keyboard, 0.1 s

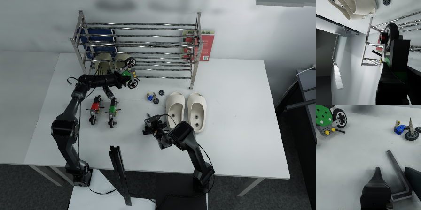R -59 1341 676, -33 53 78, 92 0 39, 50. L -172 1062 796, 84 35 42, -51 22 83, 23. Camera 1351, -1 86 51, 100 1 0

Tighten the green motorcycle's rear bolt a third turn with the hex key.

R> f1 x43 L> x23
